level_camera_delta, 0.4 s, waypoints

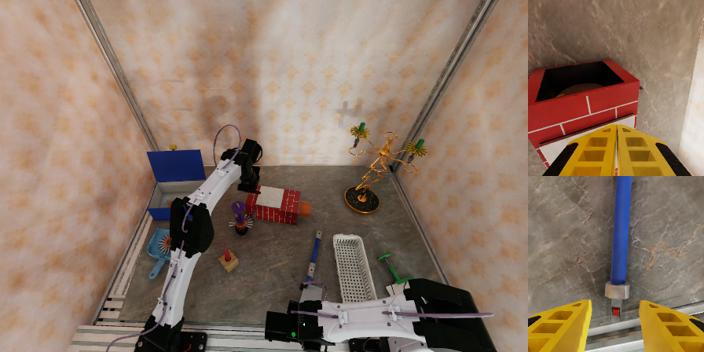R 105 784 173, 7 91 42, 95 7 -31, 39. L -51 693 605, 16 92 36, 22 -39 90, 0. Camera 823, -1 72 69, 100 1 0

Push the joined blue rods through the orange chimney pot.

R504522513498505491501 L500500500500500500500
